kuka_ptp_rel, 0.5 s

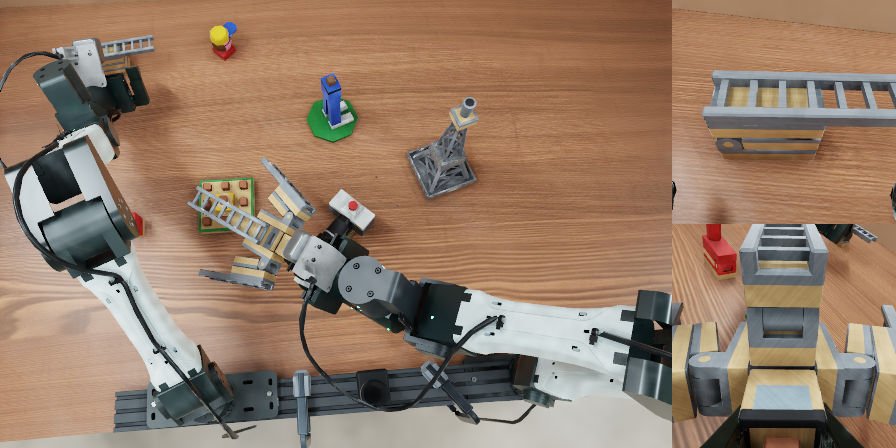R joints 68 80 34 19 15 -6, 194 100 145, 57 71 -42, 82 -54 20, 31. L joints 22 136 84 20 17 6, 579 437 51, 86 6 -50, 9 -100 3, 91. Camera -4 50 883, 31 -1 -95, -7 -100 -1

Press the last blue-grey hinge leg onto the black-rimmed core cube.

R: GRIP(15.3)
L: PTP_REL {A1 0.05, A2 0.41, A3 0.59, A4 -0.58, A5 -0.29, A6 0.30}
L: GRIP(91.7)
